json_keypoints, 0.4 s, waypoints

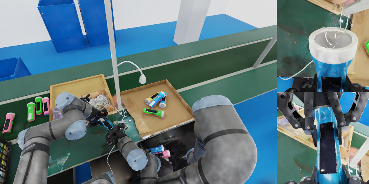R 350 150 199, 76 47 -45, 62 -72 32, 43. L 387 195 226, 25 -37 -90, 54 -72 44, 41. Camera -98 24 962, 70 -4 -72, -4 -100 1
{"right": {"points": [258.7, 93.9, 252.8, 330.8, 172.4, 189.5, 369.8, 127.7, 209.2]}, "left": {"points": [356.7, 238.7, 333.5, 403.0, 172.7, 239.4, 370.0, 216.8, 212.3]}}

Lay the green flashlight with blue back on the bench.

{"right": {"points": [258.6, 93.6, 257.0, 323.3, 180.6, 190.1, 376.8, 119.3, 217.0]}, "left": {"points": [357.3, 238.9, 336.9, 392.9, 187.1, 234.1, 381.2, 202.6, 224.5]}}
